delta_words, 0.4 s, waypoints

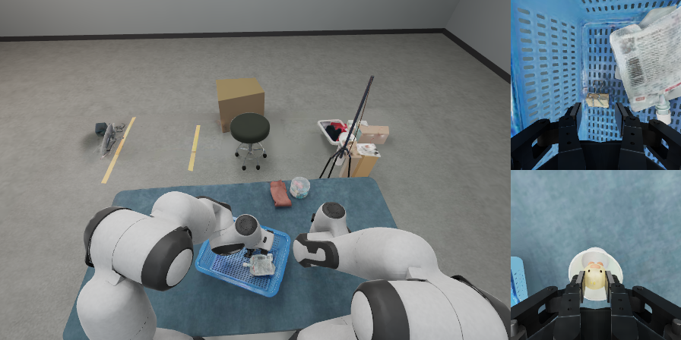R 239 977 388, 0 100 0, 95 0 -32, 23. L -7 1027 436, 7 97 21, -30 22 -93, 40. Camera 1082, 0 77 64, 100 0 0

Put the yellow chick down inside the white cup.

R left 1 down 13 away 1 tipaway 0 close 23 L right 1 down 16 away 4 tipaway 0 open 1
